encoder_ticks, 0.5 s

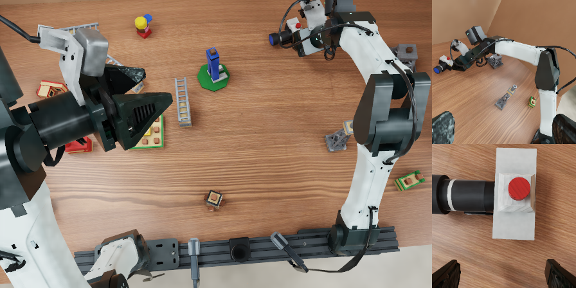R joints 0 130 105 -38 -9 -16, 545 -231 59, 45 17 -88, 30 -95 -3, 63. L joints 13 72 110 -87 70 20, 209 127 483, 45 -85 -28, -74 -52 42, 63. Camera -4 50 883, 31 -1 -95, -7 -100 -1
2045,3524,3237,1615,1945,1861,63,2194,2867,3297,1059,2843,2278,63

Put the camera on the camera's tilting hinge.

2047,3528,3260,1613,1967,1871,62,2196,2872,3292,1050,2839,2289,63
